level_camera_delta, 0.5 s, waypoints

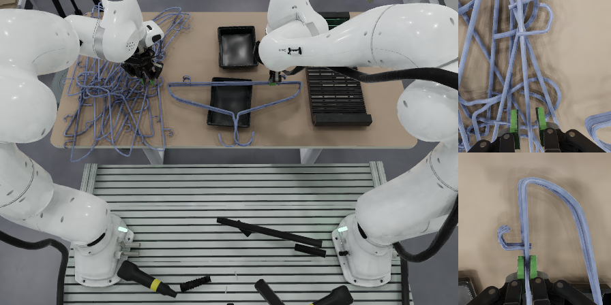R 142 886 670, 0 100 -1, 1 -1 -100, 4. L -281 902 683, 0 100 -1, 99 0 -13, 20. Camera 945, 0 91 42, 100 0 0

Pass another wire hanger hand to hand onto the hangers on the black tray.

R500500501500501499516 L500504501500500500480
